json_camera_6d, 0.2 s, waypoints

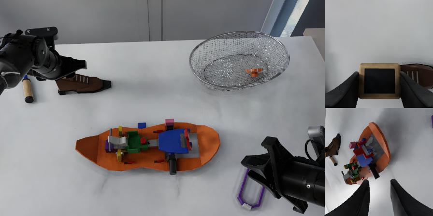R 174 114 514, -54 -5 84, 49 79 36, 25. L -281 -98 744, -7 8 99, 99 -10 8, 48. Camera 643, 0 -56 -83
{"right": {"position": [0.174, 0.114, 0.514], "rotation": [0.680, -0.611, 0.405, 0.494, 0.790, 0.362], "gripper": 0.025}, "left": {"position": [-0.281, -0.098, 0.744], "rotation": [-0.105, -0.992, 0.070, 0.992, -0.100, 0.078], "gripper": 0.048}}

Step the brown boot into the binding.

{"right": {"position": [0.173, 0.114, 0.514], "rotation": [0.680, -0.611, 0.405, 0.494, 0.790, 0.362], "gripper": 0.027}, "left": {"position": [-0.283, -0.098, 0.744], "rotation": [-0.112, -0.991, 0.070, 0.991, -0.107, 0.083], "gripper": 0.003}}
